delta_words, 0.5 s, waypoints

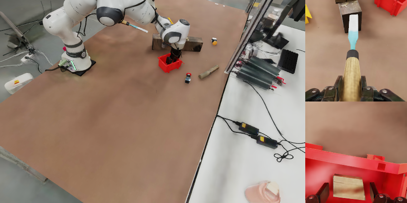R 202 853 1008, -7 100 6, 71 1 70, 68. L -203 673 1278, 58 80 -13, -21 -1 -98, 32. Camera 870, 5 80 60, 100 -6 0

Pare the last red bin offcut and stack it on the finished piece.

R right 1 tipaway 0 close 40 L right 0 tipaway 0 close 32
